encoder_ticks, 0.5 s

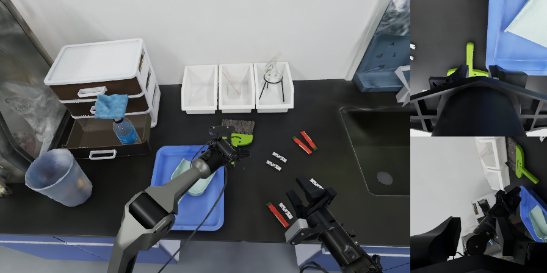R joints 16 60 -12 -17 -38 -56, 279 -174 219, 89 45 -9, -24 28 -93, 45. L joints -37 128 -106 20 49 -48, 466 15 83, 50 -4 -87, 1 100 -4, 32. Camera -8 -4 852, 58 11 -81, 7 -99 -9
2233,2727,1910,1853,1618,1412,45,1628,3506,845,2273,2601,1507,32

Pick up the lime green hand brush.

2233,2727,1910,1853,1618,1412,44,1625,3573,741,2240,2629,1570,32
